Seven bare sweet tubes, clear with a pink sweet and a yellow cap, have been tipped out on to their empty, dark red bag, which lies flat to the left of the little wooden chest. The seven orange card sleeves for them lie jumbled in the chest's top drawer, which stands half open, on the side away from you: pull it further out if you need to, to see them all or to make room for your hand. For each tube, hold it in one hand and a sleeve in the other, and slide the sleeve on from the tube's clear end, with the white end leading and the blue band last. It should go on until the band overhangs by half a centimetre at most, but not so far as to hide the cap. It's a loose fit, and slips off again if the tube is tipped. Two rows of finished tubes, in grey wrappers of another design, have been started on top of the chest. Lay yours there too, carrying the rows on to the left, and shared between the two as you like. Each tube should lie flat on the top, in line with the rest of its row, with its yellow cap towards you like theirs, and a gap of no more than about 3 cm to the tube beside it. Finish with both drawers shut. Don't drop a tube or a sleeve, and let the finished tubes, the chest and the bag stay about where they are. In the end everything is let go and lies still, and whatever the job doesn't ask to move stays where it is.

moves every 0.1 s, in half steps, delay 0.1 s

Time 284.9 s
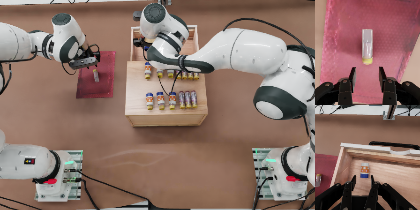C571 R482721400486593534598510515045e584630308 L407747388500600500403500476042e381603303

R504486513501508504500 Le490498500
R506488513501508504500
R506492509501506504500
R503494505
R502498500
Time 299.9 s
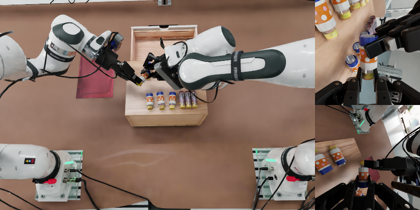C571 R482691346428569501436433538028e619598291 L478689337578540452534409479026e384594279

L478490510500498502510
R501500496499496492490 L451476524501498506500
R498502491501494486490 L427464533502498511500
R496506479500484467490 L400456545505494527500
R494510468498478453490 L387452550508490544500
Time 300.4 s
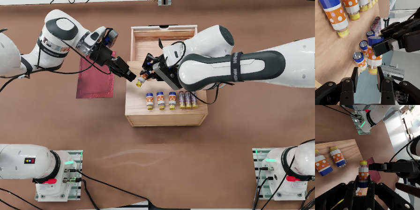C571 R480691343434575496429439535028e617599292 L465688344574549454544413479035e383593276

R495510462496472442490 L381452551512484559540
R493508462495470438490 L383452550516480566540
R490512466491466437490 L383456548518478570540
R485520473489464439490 L383462552521474571540
R482530478485464438490 L384468556524472569528
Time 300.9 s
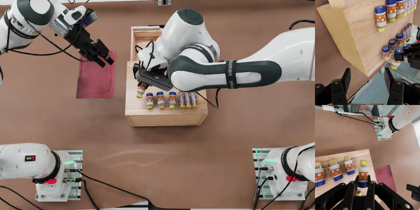C571 R480691331466592481407469519028e609604295 L442681355552579467578440480072e382592267

R477540483483464438490 L386472558526470568517
R476550489482468442490 L390476557527470564505
R473558493483470446490 L394478556527470562500
R477566506489480459490 L410480546527474552500
R481568515495488471490 L424484539524478545500
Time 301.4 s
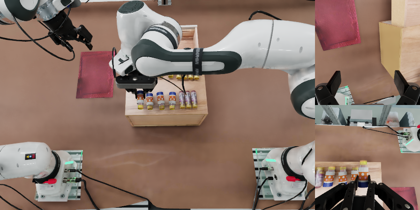C571 R477696322504593463400502496028e590622306 L419676368517598489598482492088e383591260

R490562523501496482490 L444488526519484532500
R499550528506498487490 L460492517516488525500
R509532530510500492490 L478496508509494516500
R513522529514498492490 L489500502506496511500
R513514527514498492490 L499502496505500507500
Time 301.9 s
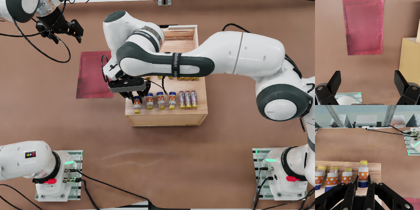C571 R474705322509591459400507495028e580636308 L409674373502600498600498500088e385592258

R514512525514498492490 L503502494
R514512525514498492490 L505502493
R514512525514498492490 L504502491
R514512525514498492490 L504502491
R514512525514498492490 L504504491
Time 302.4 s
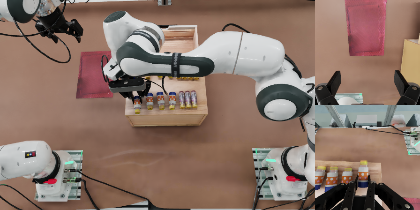C571 R475706323509591460400508494028e579636307 L409674374500600499600500500088e385592257

R511508518511498494514 L501504492
R506504511507500495506 L499506494
R503488505505500497506 L499504496
R502474502
R502446509
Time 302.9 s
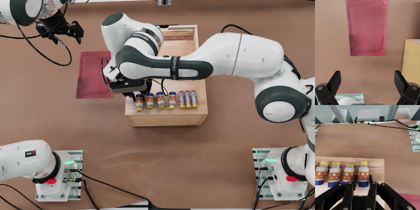C571 R476706325513593465401511493034e579636307 L409674372499600500600501499088e386592256

R503422517502502502500
R512424555509504506500
R520434589515504509500
R539460631522502512500
R554476658526500515500
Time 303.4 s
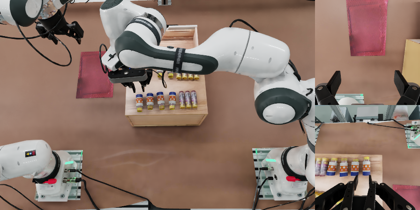C571 R478694336509595471400508496034e580635307 L409674372499600500600501499088e386592255

R563486674529500518466
R571494678532500516466
R576500671532500514466
R577504665532498512480
R576512660532498512495
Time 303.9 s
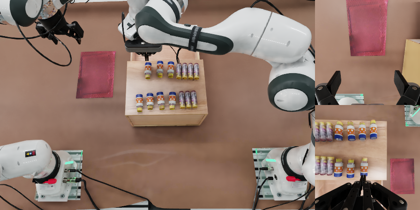C571 R487692375496600492400496499000e590629314 L409674372499600500600501499088e386592255

R575518658530498512500
R575526658530498512500
R575534658530500512500
R573538658528500511500
R571542657528500513500
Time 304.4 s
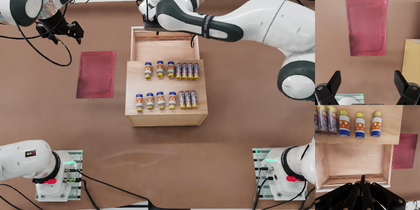C571 R497696406488599510401488499000e598628320 L410674372499600500600501499088e386592255

R565544656528498513500
R559550657526498515500
R548562637522498512500
R539572619518500511500
R522586581512500510500
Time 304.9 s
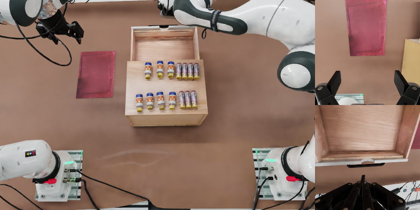C571 R509705434482595526402482497000e603633326 L410674373499600500600501499088e386592255

R508596554508498510500
R499592528505498507500
R499584516503498505500
R501558508
R503534507
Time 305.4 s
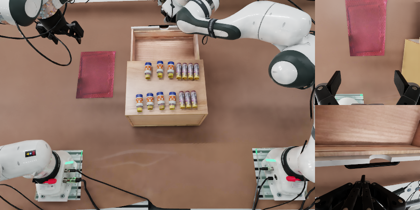C571 R510723440480594529402480496000e603641330 L410674373499600500600501499088e386592255

R503514505
R503502505
R503500505
R503500505
R505500505
R505500505
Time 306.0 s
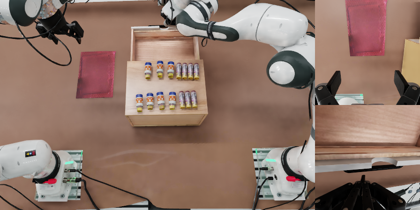C571 R510724441480593529402480495000e602642331 L410674373499600500600501499088e386592255

R506500503
R506502501
R505504497
R505504495
R505502495
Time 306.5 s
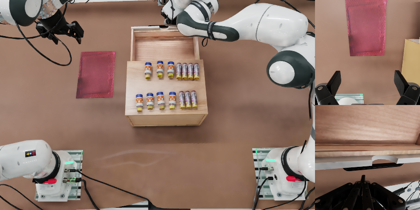C571 R510724442479593530402479495000e603642331 L410674373500600500600500499088e386592256

R503500494
R501496494
R501494494
R499494494
R501494494
R501496496
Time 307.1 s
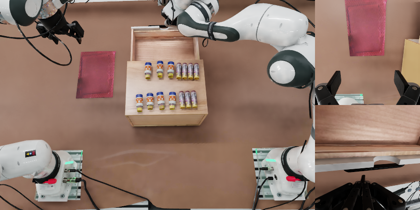C571 R510725441479593530402479496000e603642331 L410674373500600500600500499088e386592256

R503496496
hold
hold
hold
hold
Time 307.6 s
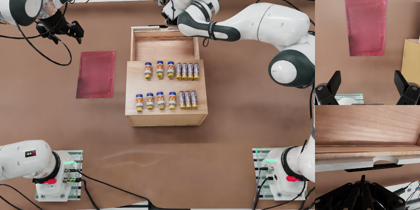C571 R510724441479593530402479496000e603641331 L410674373500600500600500499088e386592256

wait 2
R499502496498500500500
R500502490496500497500
R501502474491500494500
R501502462485500491500
R500500443484500489500
R499498431482500489500
R497498416482500489500
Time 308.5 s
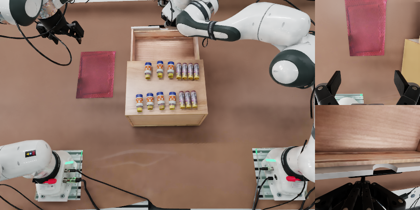C571 R511725435483596524401484497000e603639330 L410674373500600500600500499088e386592256

R498500400482500489500
R499502386480500488500
R498502376480500488500
R499502372480500488500
R499502372477502490500
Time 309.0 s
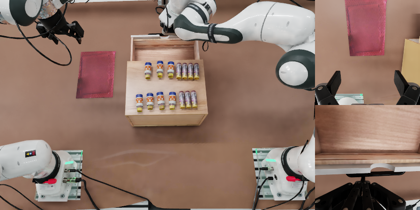C571 R511724419491598516400491498000e604632326 L410674373500600500600500499088e386592256

R501502372477502490500
R501502374477502490500
R500502380479500490500
R501502384479500490500
R500502398483502493500
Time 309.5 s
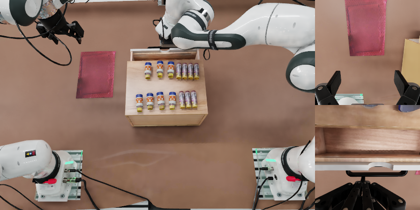C571 R511725400498600506400498498000e604625321 L410674373500600500600500499088e386592256

R500502411485502493500
R499500429489502496500
R499500441490502498500
R497500449492502501500
R497498453494502501500
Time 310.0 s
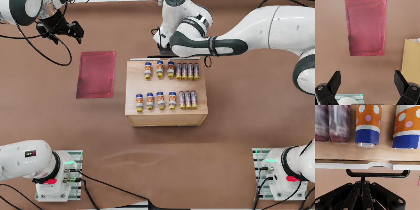C571 R512725389501600502400501498000e605621318 L410674373500600500600500499088e386592256

R496498457493502503500
R493496458493502503500
R492496466495502505500
R491496474495502505500
R490496478495502505500
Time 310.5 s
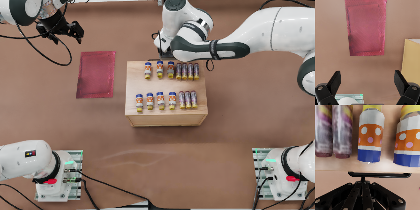C571 R513725385502600502400502498000e605619316 L410674373500600500600500499088e386592256

R490496478493502503500
R490498478493502503500
R490498478493502503500
R490492486493502503500
R489488494493502503500
R490470512493500503500
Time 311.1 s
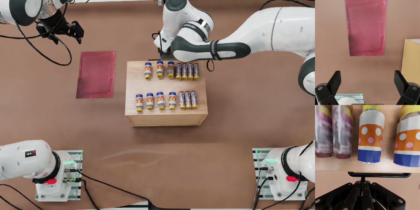C571 R513725385501600502400501499000e606618316 L410674373500600500600500499088e386592256

R490454531495500503500
R490414535
R488382534
R487352516495496503540
R484336497495496503540
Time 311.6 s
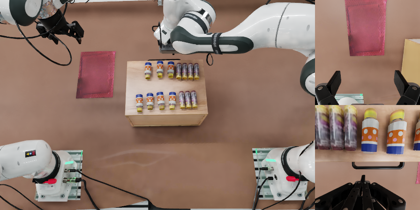C571 R513712388502600501400502501000e607616314 L410674373500600500600500499088e386592256

R484334475495496503540
R485340461497496506540
R487364459497496506540
R488384463497496504540
R490414476497496504540
